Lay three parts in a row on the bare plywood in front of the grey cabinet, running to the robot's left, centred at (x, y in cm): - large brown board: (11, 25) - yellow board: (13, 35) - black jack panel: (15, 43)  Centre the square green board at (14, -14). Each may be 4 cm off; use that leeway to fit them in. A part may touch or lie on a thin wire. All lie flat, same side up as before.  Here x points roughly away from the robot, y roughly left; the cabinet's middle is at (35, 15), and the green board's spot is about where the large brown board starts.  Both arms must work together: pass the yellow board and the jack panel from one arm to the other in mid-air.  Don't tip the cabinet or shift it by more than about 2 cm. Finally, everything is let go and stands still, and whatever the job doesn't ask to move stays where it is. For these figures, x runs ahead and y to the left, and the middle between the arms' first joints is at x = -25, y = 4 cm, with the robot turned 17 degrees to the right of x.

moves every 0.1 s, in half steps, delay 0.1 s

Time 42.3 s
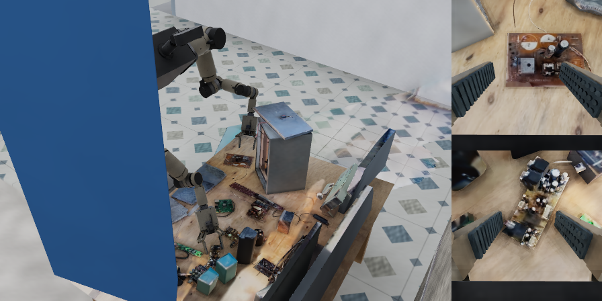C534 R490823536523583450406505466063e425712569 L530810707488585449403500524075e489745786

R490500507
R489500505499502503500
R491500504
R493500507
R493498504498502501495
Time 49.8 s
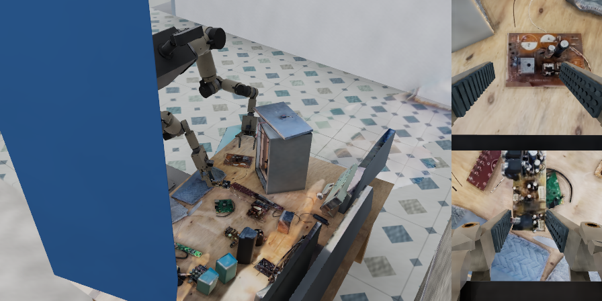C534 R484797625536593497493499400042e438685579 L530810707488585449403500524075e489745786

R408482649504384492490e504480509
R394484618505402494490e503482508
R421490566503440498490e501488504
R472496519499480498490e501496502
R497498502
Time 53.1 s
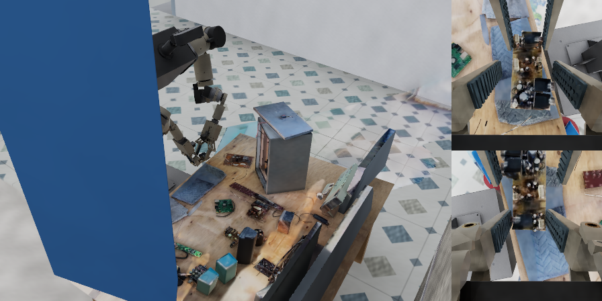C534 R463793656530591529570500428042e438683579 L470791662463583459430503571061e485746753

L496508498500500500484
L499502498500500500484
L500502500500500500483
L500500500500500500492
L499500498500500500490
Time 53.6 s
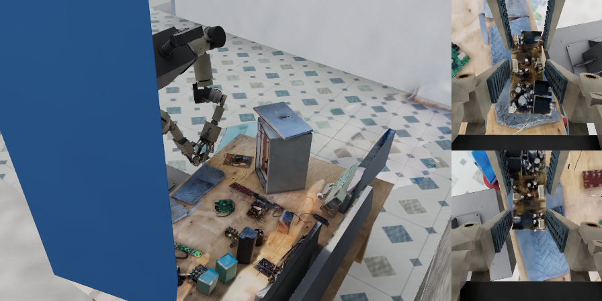C534 R463793656530591529569501428042e438685578 L469792661463583459430503571042e485746753

Re495516489 L499500498500500500492
Re494518487 L500500500500500500487
L500500500500500500487
R500500500500500500514 L499500498500500500487
hold
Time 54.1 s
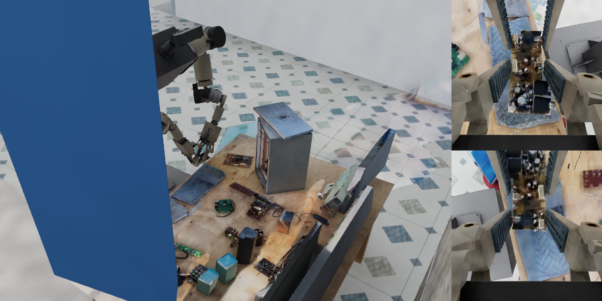C534 R463793656530591529570501428043e437686577 L469792661463583459430503571042e485746753

R500500500500500500509
R501500497
R498492497
R498486497e495502486
R498488497e497504485
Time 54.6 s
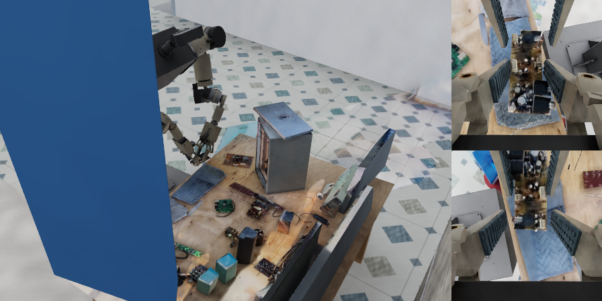C534 R463792655530591530570501428054e437686576 L469792661463583459430503571042e485746753

R496490498
R497484495500500500509 L502494503
R496478493500500500509 L504488507
R494476492500500500518 L506486505
R494474492500500500513 L505484504
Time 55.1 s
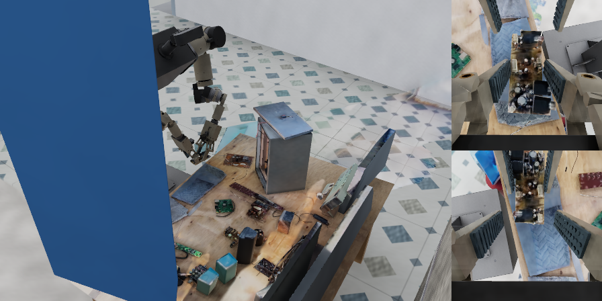C534 R461787654529591530570501429064e437684574 L469790662463583459430503571042e485746753

R499486496500500500508 L504492502
L500498500e509500503
hold
hold
hold
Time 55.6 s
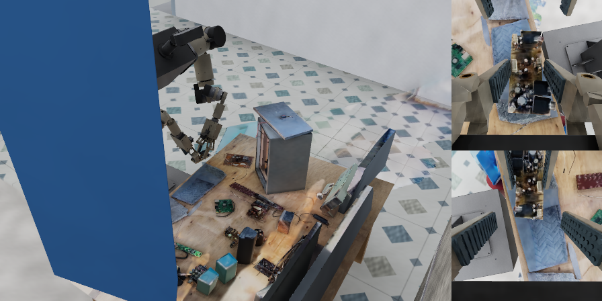C534 R461785654529591530570501429074e437682572 L470788662463583459430503571042e486746754

hold
L523510509501486502490e496504519
L584532535505452504490e481512561
L652556585511416505490e464512607
L694568647514398500490e451502637
L701560693517398493490e447488640
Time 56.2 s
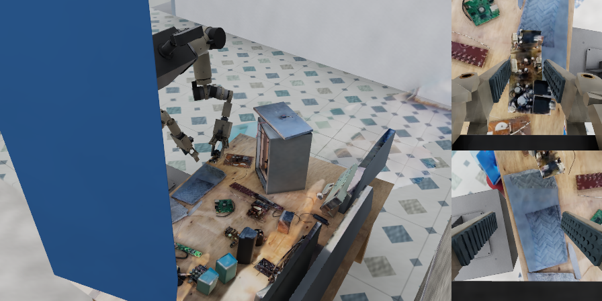C534 R461785654529591530570501429074e437682572 L502799680489586450402499520042e480747771

L669536695515416487490e455478620
L601514635511452488490e473480574
L530504552505484497490e491492526
L503502508
hold
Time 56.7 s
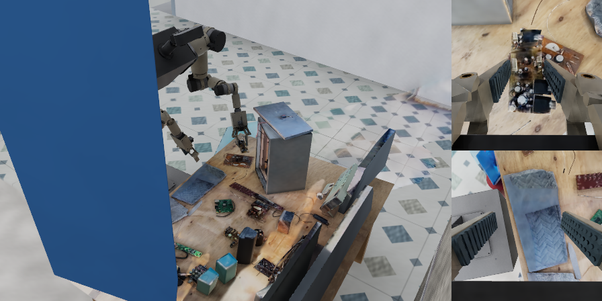C534 R461785654529591530570501429074e437682572 L525803709515590458402506479042e472744790

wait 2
L509500499497494499490e493500497
L529504500493474500490e472502487
L547510509490450500490e444502475
L551518526487436499490e423496465
L541528542487432499490e410490460
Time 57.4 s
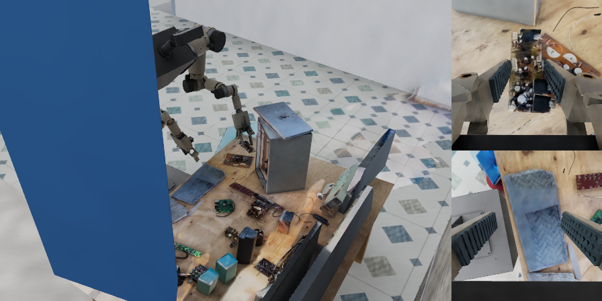C534 R461785654529591530570501429074e437682572 L536805712531586459416505446042e462743785

L523534555489434502490e412484456
L505536557492444503490e421480459
L492530549497458502490e438480465
L487520528498476501490e462486480
L494508509498492501490e486494493
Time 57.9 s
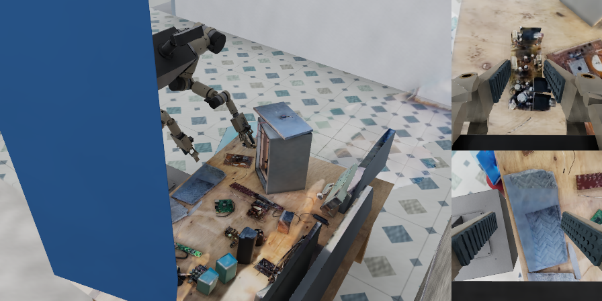C534 R461785654529591530570501429074e437682572 L539812724547584472448500414042e445740776

L497502502
hold
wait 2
L498510501
L498520501
L497524502503500501490
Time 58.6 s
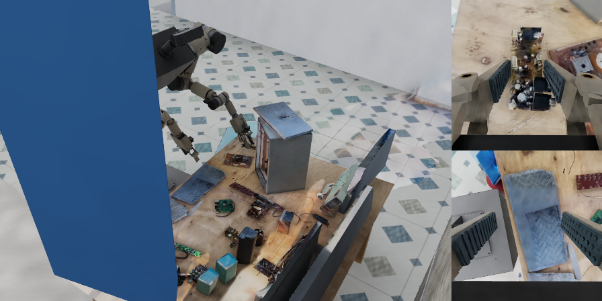C534 R461785654529591530570501429074e437682572 L538815725547584472450499413042e443739776

L497522502e514504517
L498520501e516504523
L498520504
L498514501
L500512500
